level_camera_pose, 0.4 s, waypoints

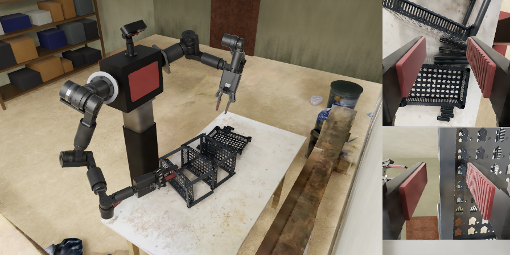R -80 1005 1086, 81 4 59, -3 100 -3, 43. L 167 832 1387, -22 96 -16, -89 -14 43, 44. Camera 1165, 0 56 83, 100 0 0
R480751521581504559497600497043 L542708597478596484411486543044

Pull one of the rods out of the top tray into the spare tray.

R482751523580504559497600497045 L542708597478596484411486543046
